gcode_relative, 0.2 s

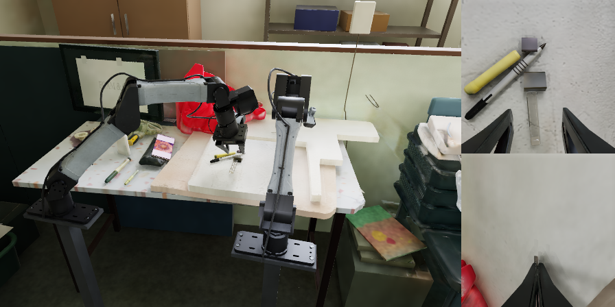R 578 -289 65, 53 8 -85, -80 -30 -52, 2. L 306 -138 106, 35 -13 -93, -2 -99 13, 49. Camera -603 -332 630, 84 19 -50, 23 -97 1

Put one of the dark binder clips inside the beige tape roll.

T1 G91 G1 X0.0 Y0.0 Z0.0 A0.0 B0.0 C0.0 S0.0
T2 G91 G1 X3.0 Y2.8 Z-5.9 A0.3 B0.5 C0.6 S44.0
